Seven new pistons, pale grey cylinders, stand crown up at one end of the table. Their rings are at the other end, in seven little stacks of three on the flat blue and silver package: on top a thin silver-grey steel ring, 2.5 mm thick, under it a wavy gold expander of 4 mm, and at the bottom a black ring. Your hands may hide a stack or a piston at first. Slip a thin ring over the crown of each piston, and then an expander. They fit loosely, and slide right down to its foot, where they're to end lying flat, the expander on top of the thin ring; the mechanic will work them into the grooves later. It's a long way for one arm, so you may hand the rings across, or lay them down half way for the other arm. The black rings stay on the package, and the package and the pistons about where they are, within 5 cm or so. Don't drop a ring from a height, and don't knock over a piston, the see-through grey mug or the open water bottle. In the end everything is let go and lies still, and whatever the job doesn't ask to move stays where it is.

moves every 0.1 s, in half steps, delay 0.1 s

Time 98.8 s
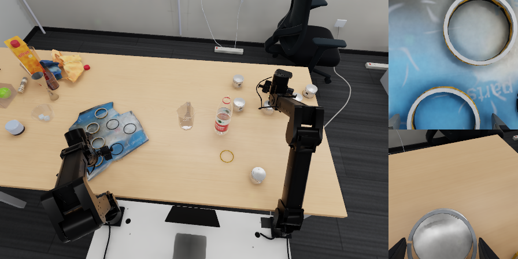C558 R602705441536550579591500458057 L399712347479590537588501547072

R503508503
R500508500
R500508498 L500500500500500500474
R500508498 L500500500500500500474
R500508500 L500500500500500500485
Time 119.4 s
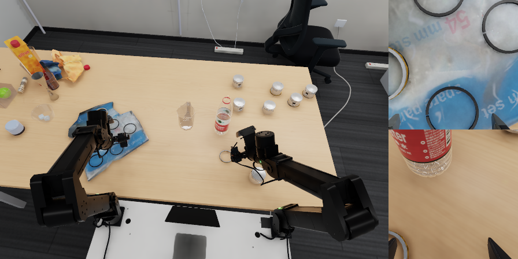C558 R545708358467567567590500544072 L413705362489591541597500525073

R449512463500488500500 L456496507500488502500
R467506477500494502500 L472496505500492502500
R475514484500494502500 L474496505502494501500
R477520483500494500500 L472496505500492500500
R477522483500492500500 L473496507500492500500
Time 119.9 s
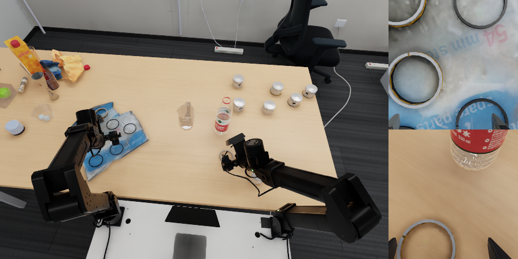C558 R537711352461567564586501551072 L405705363486591540594500533073

R482516488 L481496505
R490512494 L482498503500496500500
R498510499 L482496503502494500500
R500510498 L483496504
R500510498 L485496504502496501500
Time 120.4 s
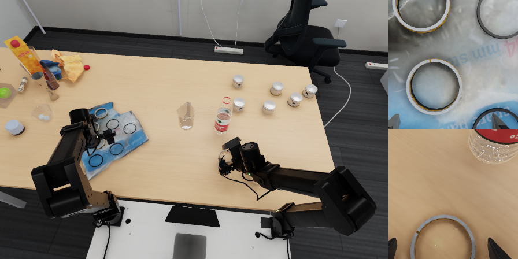C558 R534713351460566563585501553072 L401705363484591539593500537073

R500510498 L485496504500496502500
R501510498 L483496504500494500500
R501506498 L488498503
R500504500 L494498501
hold
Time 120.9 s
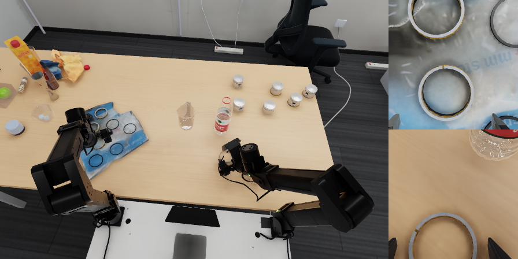C558 R534714351460566563585501553072 L398704363483591539592500540073

hold
hold
hold
hold
hold
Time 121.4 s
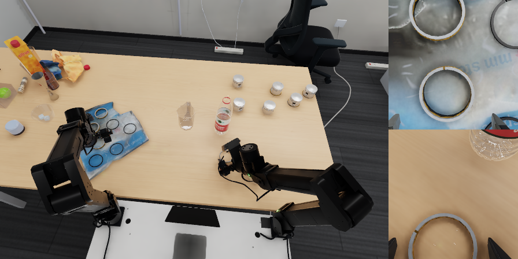C558 R534715351460566563585501553072 L398704364483590539592500540073

hold
R501502498500500500473
R501500498500500500473
R500500500500500500485
R500500500500500500490
R500488500500500500490
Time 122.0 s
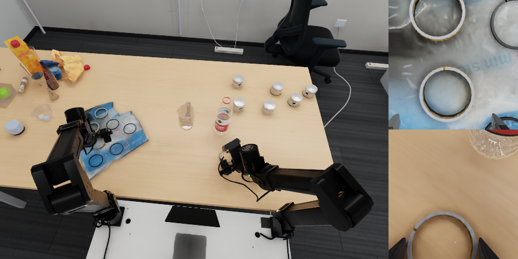C558 R535715351460566563585501553057 L398704364483590539592500540073

R500476500500500500490
R513464511502502500490
R527462518502506500490
R544474528502506501490
R552488534502504501490
